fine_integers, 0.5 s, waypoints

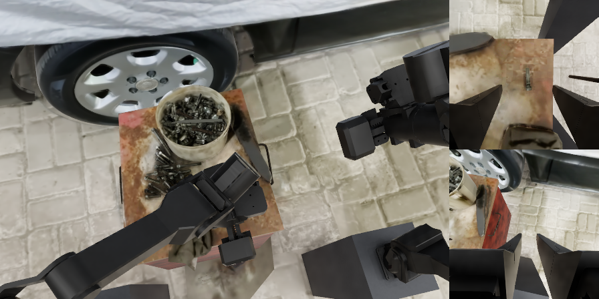R 242 -258 206, 49 9 -87, 18 -98 0, 20. L 156 -9 39, 3 -38 -92, -100 -4 -2, 70. Camera 32 48 759, 35 -8 -93, -21 -98 0
24191,-25810,20608,-29804,-2753,-7950,2010,15559,-934,3891,20502,-19806,4271,6970

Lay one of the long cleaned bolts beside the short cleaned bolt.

24193,-25809,20595,-29806,-2754,-7944,2010,21570,3740,4657,26674,-11927,6070,6641
